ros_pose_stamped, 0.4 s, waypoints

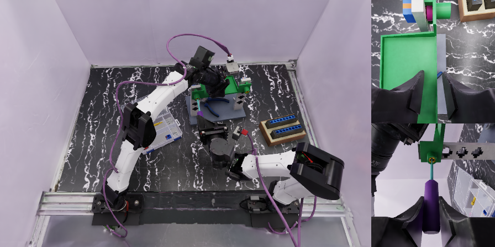R 270 -25 199, 99 13 -6, -5 -6 -100, 22. L 417 -120 191, 16 -78 -60, -99 -17 -4, 29. Camera -186 13 939, 51 2 -86, 1 -100 -2
right_pose: {position: {x: 0.2702, y: -0.0251, z: 0.1993}, orientation: {x: -0.560, y: 0.465, z: -0.467, w: 0.503}}
right_gripper: {position: 0.0218}
left_pose: {position: {x: 0.4172, y: -0.1196, z: 0.1908}, orientation: {x: 0.677, y: -0.584, z: 0.353, w: 0.275}}
left_gripper: {position: 0.0286}

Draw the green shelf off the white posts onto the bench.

right_pose: {position: {x: 0.2646, y: -0.0249, z: 0.1982}, orientation: {x: -0.563, y: 0.462, z: -0.464, w: 0.504}}
right_gripper: {position: 0.0000}
left_pose: {position: {x: 0.4145, y: -0.1192, z: 0.1869}, orientation: {x: 0.683, y: -0.583, z: 0.346, w: 0.274}}
left_gripper: {position: 0.0000}
